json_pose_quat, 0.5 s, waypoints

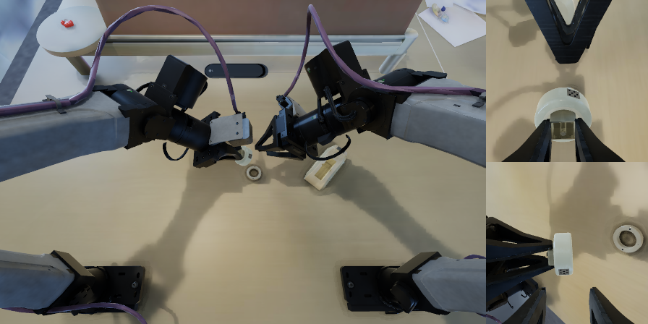R 263 -49 144, -1 69 -72, -2 -72 -69, 30. L 266 15 119, 0 -69 -72, -100 -2 2, 17. Camera 56 1 559, 39 0 -92, 0 -100 0
{"right": {"position": [0.263, -0.049, 0.144], "rotation": [0.373, -0.928, 0.006, 0.007], "gripper": 0.030}, "left": {"position": [0.266, 0.015, 0.119], "rotation": [0.267, 0.664, -0.647, 0.261], "gripper": 0.017}}

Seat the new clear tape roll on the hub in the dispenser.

{"right": {"position": [0.265, -0.044, 0.143], "rotation": [0.377, -0.926, 0.006, 0.005], "gripper": 0.031}, "left": {"position": [0.266, 0.012, 0.123], "rotation": [0.270, 0.661, -0.646, 0.269], "gripper": 0.011}}
